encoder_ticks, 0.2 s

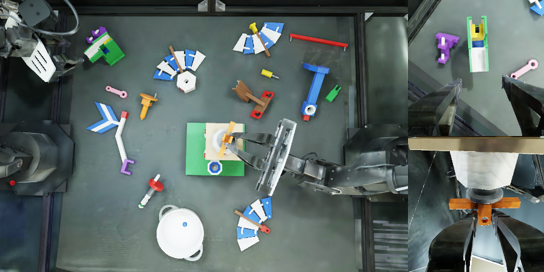R joints 8 -2 58 -146 62 -18, 39 -49 204, 34 94 0, -94 34 0, 14. L joints 71 -26 51 -24 40 48, 252 327 123, 33 -39 -86, -79 -62 -2, 47. Camera 2 -4 694, 9 2 -100, 1 -100 -2
2144,2030,2710,389,2749,1847,14,2861,1757,2628,1775,2503,2589,47

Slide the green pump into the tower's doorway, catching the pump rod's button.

2144,2030,2710,389,2749,1847,0,2866,1764,2633,1775,2502,2587,47
